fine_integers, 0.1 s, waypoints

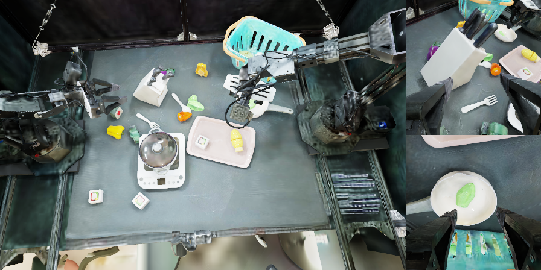R 103 -192 82, 14 -8 -99, 43 90 -1, 51. L 115 216 144, 36 -87 -34, -83 -47 31, 62. Camera -300 -20 808, 36 -2 -93, -7 -100 -1
10294,-19173,8165,6629,29117,-661,5103,11550,21557,14392,18980,-8452,10616,6240

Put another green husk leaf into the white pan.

8575,-15044,8165,836,29955,68,5174,11559,21541,14421,18968,-8471,10633,6240
